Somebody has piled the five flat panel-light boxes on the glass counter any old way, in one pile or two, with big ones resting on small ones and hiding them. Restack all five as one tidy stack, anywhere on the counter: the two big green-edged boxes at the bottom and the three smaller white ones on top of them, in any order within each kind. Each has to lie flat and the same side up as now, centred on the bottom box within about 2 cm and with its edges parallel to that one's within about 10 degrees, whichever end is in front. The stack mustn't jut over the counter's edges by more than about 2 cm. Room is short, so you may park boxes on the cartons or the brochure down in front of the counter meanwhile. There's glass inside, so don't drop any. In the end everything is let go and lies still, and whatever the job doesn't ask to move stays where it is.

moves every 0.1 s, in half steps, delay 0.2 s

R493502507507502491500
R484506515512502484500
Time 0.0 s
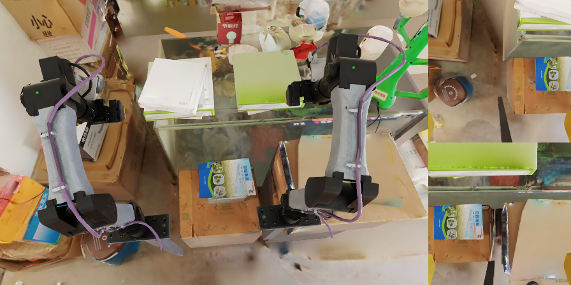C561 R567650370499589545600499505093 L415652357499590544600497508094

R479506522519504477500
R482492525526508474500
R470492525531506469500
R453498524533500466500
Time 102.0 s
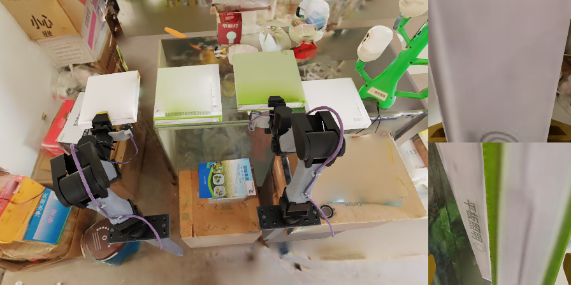C561 R554710405499539592499408539092 L398685383493501600502600499031

R496462511516500501500
R496462511516500501500
R497464509514500502500
R497470507512500500500
R497478505508500501500
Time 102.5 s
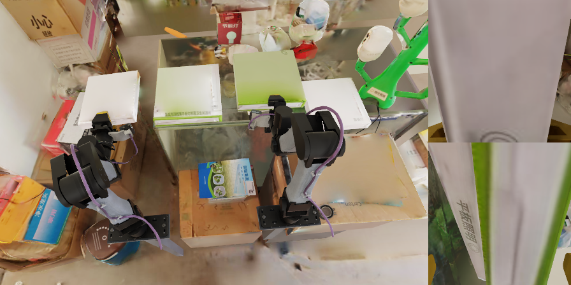C561 R554708406499537593499407537092 L398685383493501600502600499031

R498484502
R500488500
R502492500
R502492500
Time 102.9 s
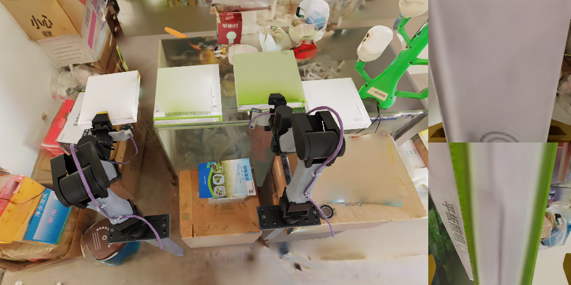C561 R554706407499533594499406533092 L398685383493501600502600499031

R500494500
hold
hold
hold
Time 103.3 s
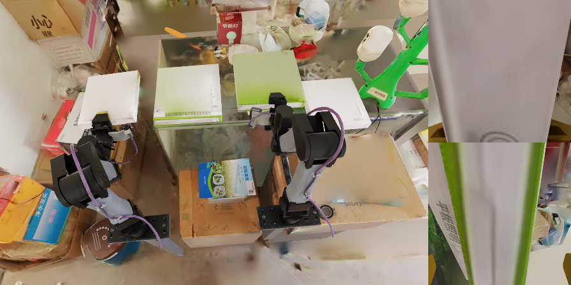C561 R554705407499532595499405532092 L398685383493501600502600499031

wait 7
R501506504
R500510510
R499512516
R499514520
R502520522
R501526520492500499500
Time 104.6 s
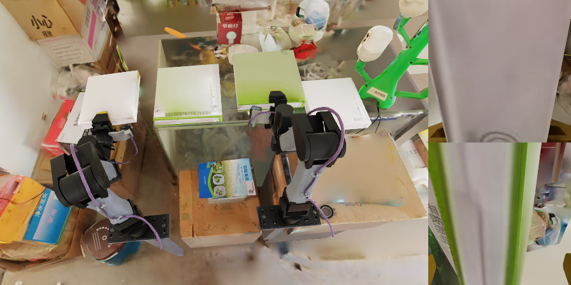C561 R554703409499530595499405530092 L398685383493501600502600499031

R501528520492500499500
R501532518490500500500
R501530520492500499500
R502528522492500499500
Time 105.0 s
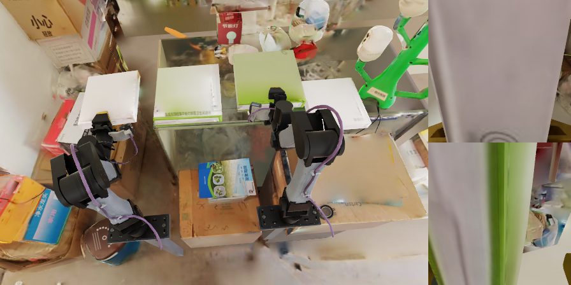C561 R553702412499530596499404529092 L398685383493501600502600499031

R501526516494500499495
R500526512496500499495
R502520510
R502514512500500500500
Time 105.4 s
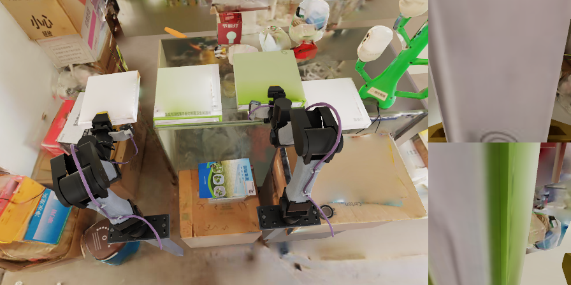C561 R553704414499531595499405531089 L398685383493501600502600499031

R503508508506500499460
R501500504512500500460
R500488502518500501465
R502480498522500500479
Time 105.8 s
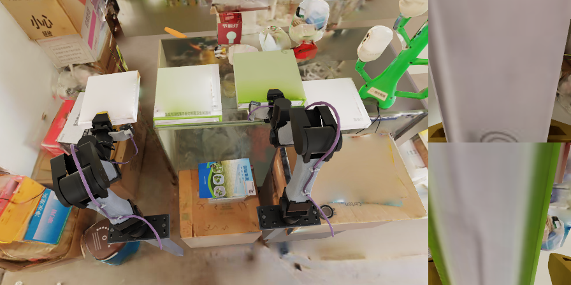C561 R553705414499532595499405532062 L398685383493501600502600499031

R503480495522500500480
R503482491522502500480
R503484481518502501490
R504484473516502501490
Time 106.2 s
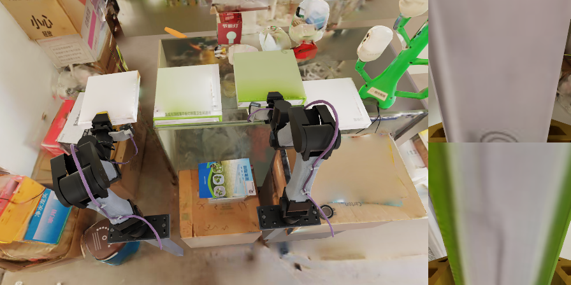C561 R553705413498529596499404529054 L398685383493501600502600499031

R503484465514500502490
R502482463512500502490
R504480459512500502490
R503478457511500502490
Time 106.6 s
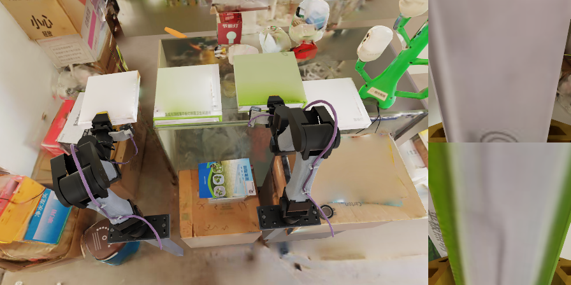C561 R554706409498527596498404526054 L398685383493501600502600499031

R502478459511500502490
R501478465511502502490
R500478472511502502490
R500480476511500502490
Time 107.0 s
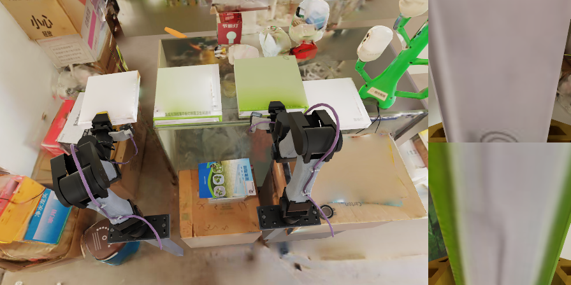C561 R554706403498526597498403526053 L398685383493501600502600499031

R500480476509500503490
R500482478509500503490
R498484478509500503490
R499486480509500503490
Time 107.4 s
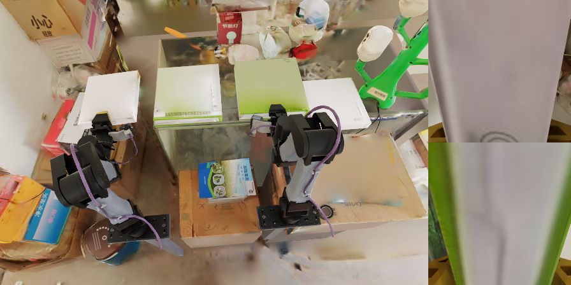C561 R554706400498526597498403526053 L398685383493501600502600499031

R499484484509500503490
R498484488507500503490
R499484492507500503490
R497484494507500503490
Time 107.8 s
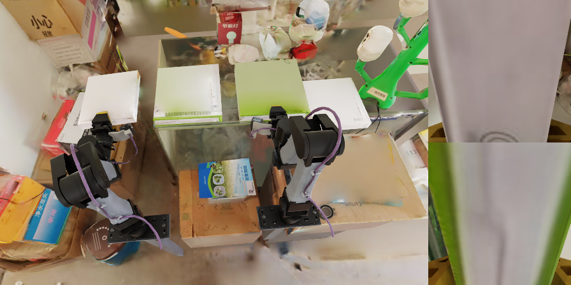C561 R554706398498526597498403526053 L398685383493502600502600499031

R497484494507500503490
R497484494509500503490
R497484496509500503490
R498484498509500503490
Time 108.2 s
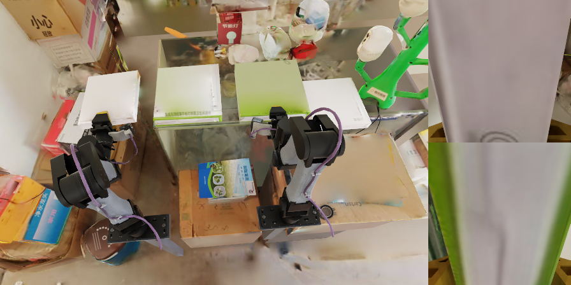C561 R554706397498526597499403526053 L398685383493501600502600499031

R498484502507500503490
R499484504507500503490
R499484504507500503490
R499484504506500501490
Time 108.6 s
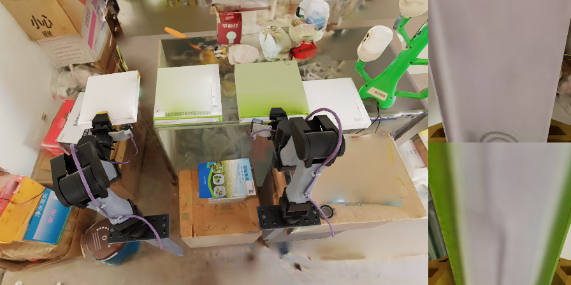C561 R554706396498526597499403526053 L398685383493501600502600499031

R499484504506500501490
R501486504506500501490
R501486504506500501490
R501488504
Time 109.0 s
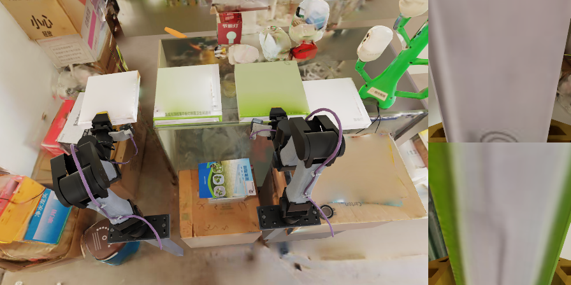C561 R554706396498525597499403525053 L398685383493502600502600499031

R501490504
R501492504
R501494504
R500496502
